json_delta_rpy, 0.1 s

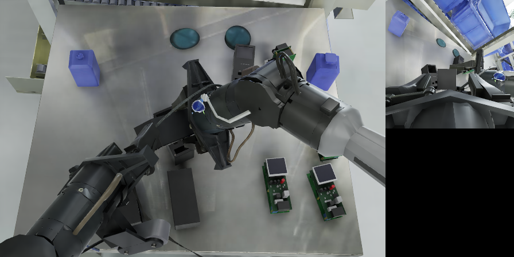R 270 23 124, 22 43 -87, 88 31 37, 44. L 199 99 205, 82 -31 -49, 11 -74 66, 59. Camera -4 20 712, 41 -1 -91, 1 -100 2

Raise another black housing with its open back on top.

{"right": {"position": {"x": 0.6, "y": 1.1, "z": 0.5}, "rotation": {"roll": -0.2, "pitch": -0.3, "yaw": 0.4}, "grip": 0.00}, "left": {"position": {"x": 0.9, "y": 0.7, "z": -0.2}, "rotation": {"roll": -0.1, "pitch": 0.2, "yaw": 0.2}, "grip": 0.70}}
